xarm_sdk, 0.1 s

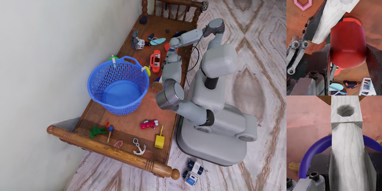R 320 -225 142, 6 87 -50, 100 -8 -1, 27. L 321 -188 233, 21 -45 -87, 90 43 0, 30. Camera 241 638 1180, 16 -49 -86, -95 -31 0
right.set_servo_cartesian([320.4, -225.0, 141.6, -179.2, -60.2, 84.9])
right.set_gripper_position(226)
left.set_servo_cartesian([320.8, -188.3, 233.5, -179.7, 30.0, 115.5])
left.set_gripper_position(250)

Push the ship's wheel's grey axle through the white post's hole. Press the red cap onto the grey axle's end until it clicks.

right.set_servo_cartesian([320.0, -225.6, 138.3, -179.3, -60.1, 85.0])
right.set_gripper_position(5)
left.set_servo_cartesian([321.7, -187.3, 230.8, -180.0, 29.9, 115.4])
left.set_gripper_position(0)
